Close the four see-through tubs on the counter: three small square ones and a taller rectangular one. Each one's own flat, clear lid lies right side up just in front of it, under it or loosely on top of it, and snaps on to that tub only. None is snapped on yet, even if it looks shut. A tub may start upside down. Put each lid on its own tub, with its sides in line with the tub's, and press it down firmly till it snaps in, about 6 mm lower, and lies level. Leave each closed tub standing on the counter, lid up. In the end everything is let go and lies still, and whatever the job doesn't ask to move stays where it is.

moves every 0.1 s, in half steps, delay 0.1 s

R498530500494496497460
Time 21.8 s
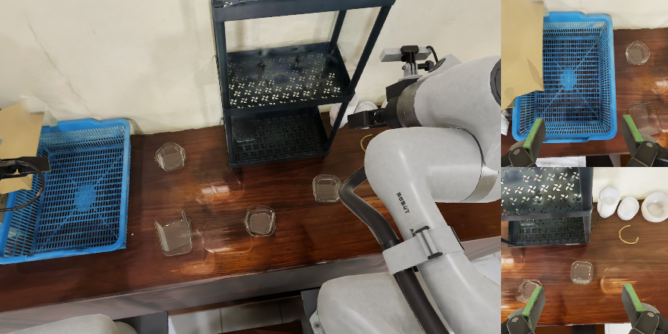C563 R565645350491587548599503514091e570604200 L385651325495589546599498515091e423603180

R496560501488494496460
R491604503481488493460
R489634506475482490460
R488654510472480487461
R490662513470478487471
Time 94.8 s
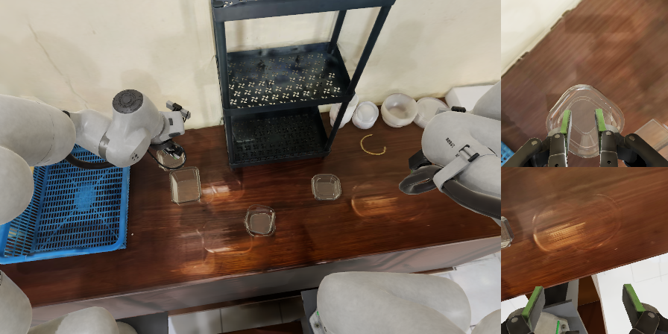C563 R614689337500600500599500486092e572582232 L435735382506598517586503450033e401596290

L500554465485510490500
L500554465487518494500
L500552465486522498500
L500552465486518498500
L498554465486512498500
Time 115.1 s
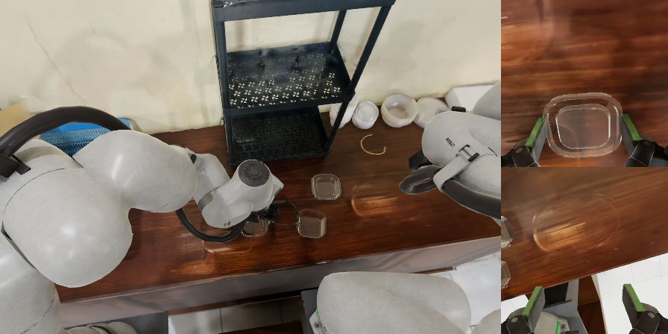C563 R614689337500600500599500486091e572582233 L502748327500600500600500507088e439596284

L505512495
L509478497498500500490
L512446500500502502490
L551426496500508502490
L584410497502512502490
L618412497503516505490
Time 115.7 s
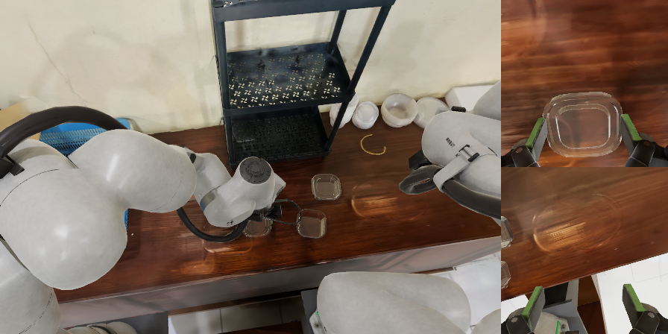C563 R614689337500600500599500486091e572582233 L505744326502600499600498505088e439595283

L636424496503518505490
L645440495501520504490
L651454496499520504490
L642472499499516504490
L631484503497516504490
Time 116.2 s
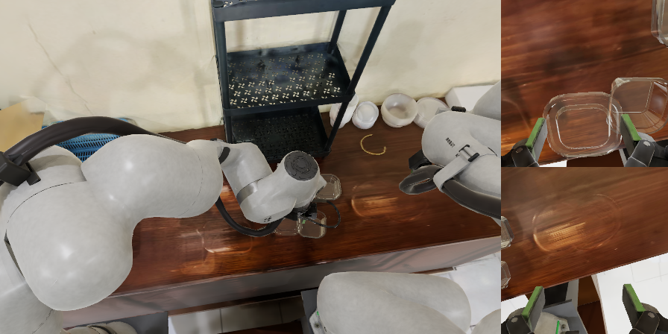C563 R614689337500600500599500486091e572582233 L528732324501600501600499493088e444596280

L600502506499512504490
L577514510499508504490
L546518514501506504490
L528516517501504504490
L515508519503504505490
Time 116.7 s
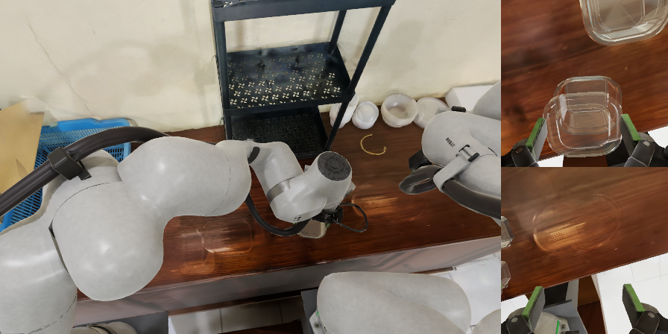C563 R614689337500600500599500486091e572582233 L543733322502600498599497487088e451602283

L511498518505502505490
L509492518505502505490
L508490515505502505490
L508490515505502505490
L506490513505502505490
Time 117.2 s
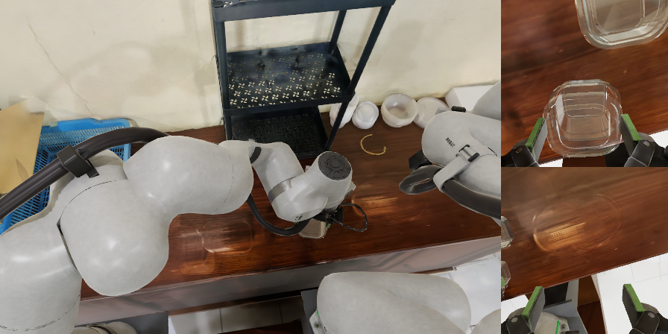C563 R614689337500600500599500486091e572582233 L544735322502600497599497487088e452604284

L506492511505502505490
L505496507
L504498503
hold
hold
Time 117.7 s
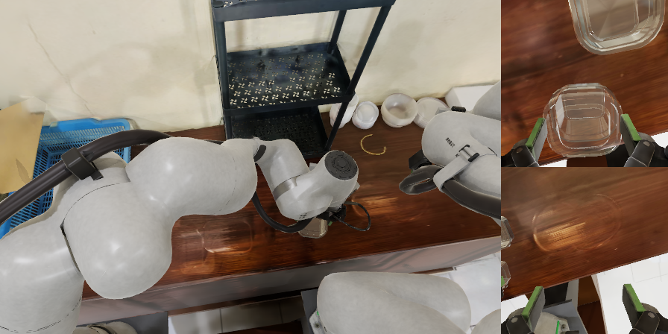C563 R614689337500600500599500486091e572582233 L545733324500600500599500485088e453604284

hold
hold
hold
hold
L502506500500504500490
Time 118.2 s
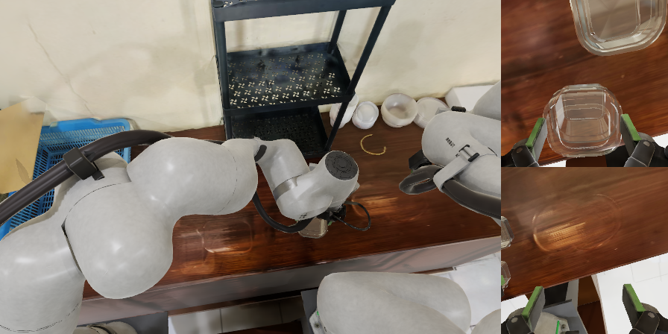C563 R614689337500600500599500486091e572582233 L545734324500600500599500486088e453605284

L506514503500508500490
L506514501500508500490
L508520501500508500490
L506522501498506498490
L506524501
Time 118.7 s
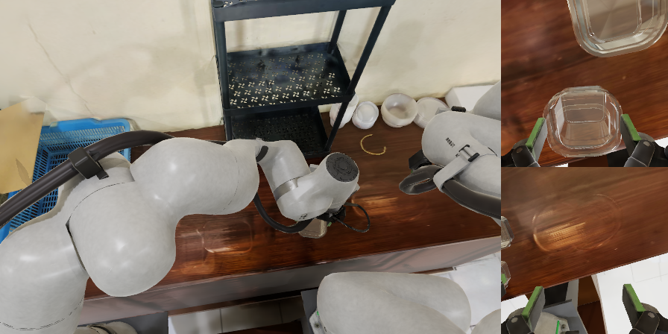C563 R614689337500600500599500486091e572582233 L545736324499600500599501485088e454606284

L506526503
L508528503
L506532503
L506540503
L506546503
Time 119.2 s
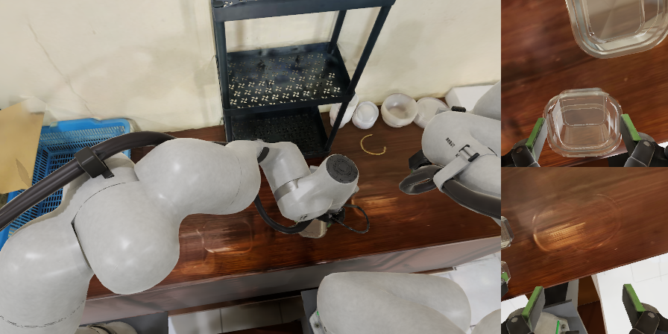C563 R614689337500600500599500486091e572582233 L545737324498600500599501484088e455607285

L506552503
L506558503
L506558501
L502566498
L502574498
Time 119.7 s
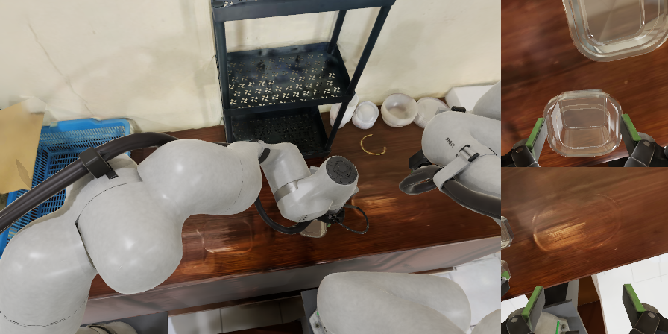C563 R614689337500600500599500486091e572582233 L546739325499600500599501484088e455608285

L502580498
L500500500500500500490
hold
hold
L496502497
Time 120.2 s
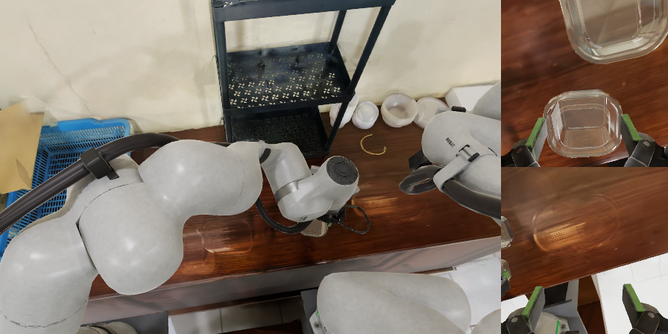C563 R614689337500600500599500486091e572582233 L546739325499600501599501483088e456608285

L496502497
L496502497500500500514
L496502497
L496502497
L498502498
L501500496
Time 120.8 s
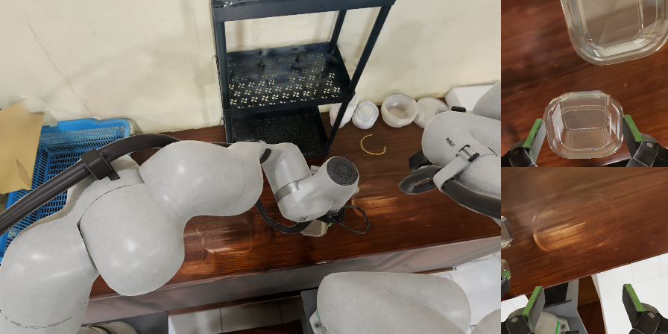C563 R614689337500600500599500486091e572582233 L546739325499600502599502483091e456608285

L501498496
L501498496
L501498496
L501498496
hold
L502472498
L502446498
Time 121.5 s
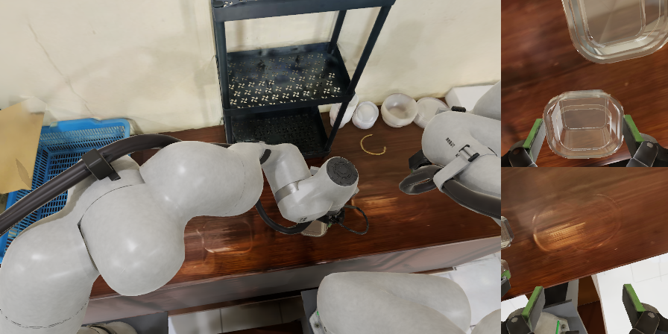C563 R614689337500600500599500486091e572582233 L546739325499600501599502484091e456607284

L502406490
L499376482
L495370471
L490378464
L485406465
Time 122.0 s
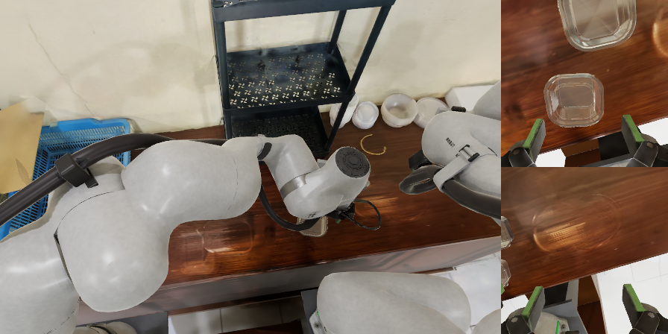C563 R614689337500600500599500486091e572582233 L549723323501600502599500485091e453601280

L483432469
L481458477
L482474485
L485486492
L486490496
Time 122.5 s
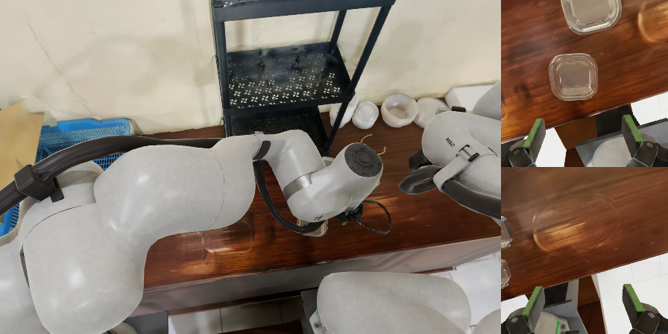C563 R614689337500600500599500486091e572582233 L549712318500600502599500485091e449595274

L488492498
L488492498
L488492498
L488492500
L490492500
L492494501
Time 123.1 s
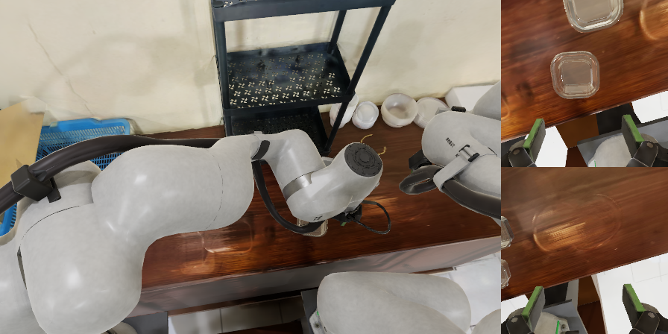C563 R614689337500600500599500486091e572582233 L548712318499600501599501484091e449595274

L496498499
hold
hold
hold
hold
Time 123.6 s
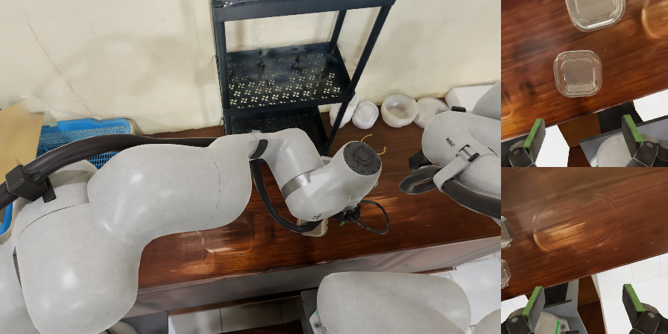C563 R614689337500600500599500486091e572582233 L547711317499600501599501483091e448594274

hold
hold
hold
hold
hold
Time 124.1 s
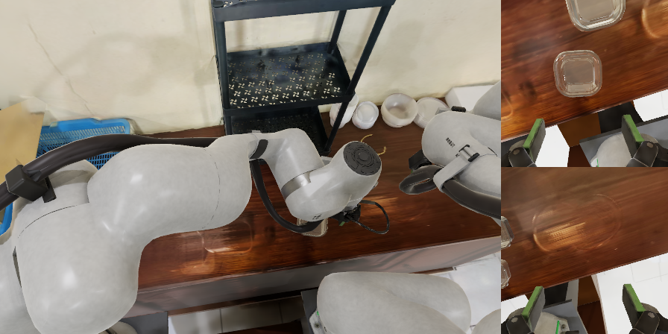C563 R614689337500600500599500486091e572582233 L547711317499600501599501483091e448594274

hold
hold
hold
hold
hold
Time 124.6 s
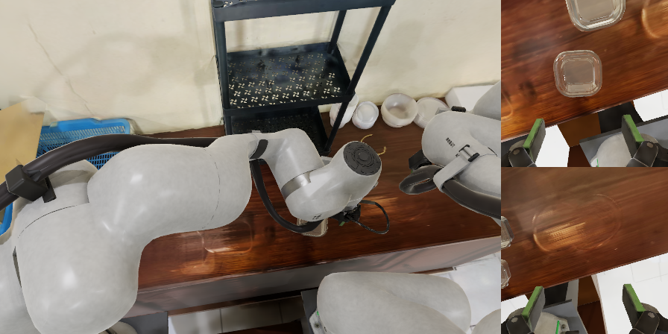C563 R614689337500600500599500486091e572582233 L547711317499600501599501483091e448594274

done
